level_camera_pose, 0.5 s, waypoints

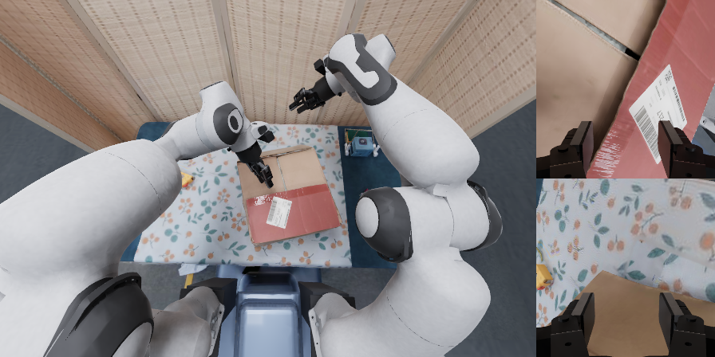R 112 601 547, -66 75 2, 72 63 28, 42. L -10 628 254, 39 81 -44, 54 -59 -60, 42. Camera 889, 0 92 39, 100 0 0
R528650387434575502572563528042 L497657314539581456554441440042

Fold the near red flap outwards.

R528650387434575501572564527042 L501669307
